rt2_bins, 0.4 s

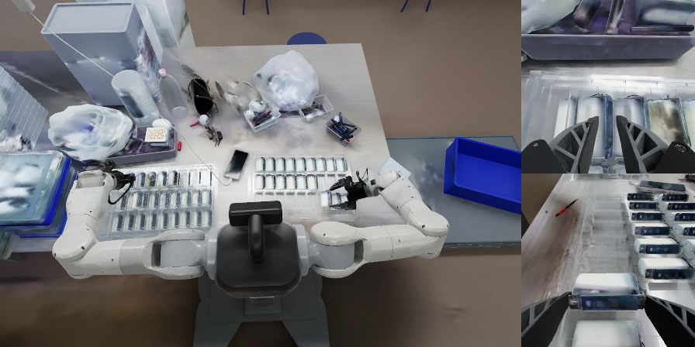R 302 -328 65, 3 76 -65, 100 -4 0, 72. L 414 570 105, 54 -6 -84, 2 -100 9, 18. Camera -164 -14 1232, 46 0 -89, -3 -100 -2

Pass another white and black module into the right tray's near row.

0 127 128 110 128 128 128 153 127 127 114 128 128 128 193
